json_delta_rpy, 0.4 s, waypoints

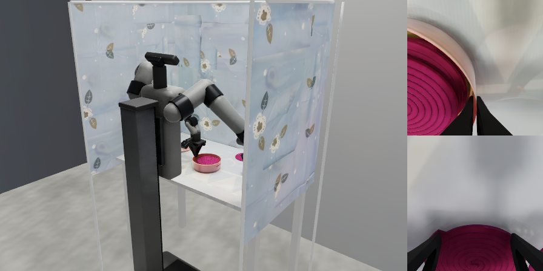R 454 -253 20, 1 -2 -100, 72 70 0, 71. L 329 97 57, 1 -1 -100, 1 100 -1, 3. Camera -1073 -1116 852, 72 60 -34, 64 -77 0

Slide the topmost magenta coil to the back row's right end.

{"right": {"position": {"x": -8.3, "y": 7.5, "z": -1.4}, "rotation": {"roll": 0.0, "pitch": 0.4, "yaw": -0.3}, "grip": 0.80}, "left": {"position": {"x": -1.5, "y": -2.4, "z": 0.0}, "rotation": {"roll": 0.5, "pitch": 0.3, "yaw": -0.2}, "grip": 0.00}}
